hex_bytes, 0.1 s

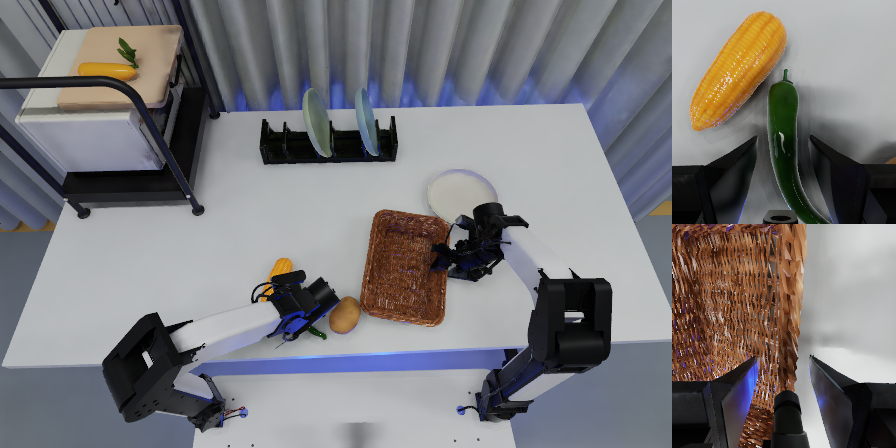R 236 896 401, -45 89 7, 87 46 -17, 42. L -105 911 325, -9 87 48, 98 -1 22, 46. Camera 947, -2 86 51, 100 2 0

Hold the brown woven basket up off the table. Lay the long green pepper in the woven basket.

80080382680080080086B8058048268008008007AB
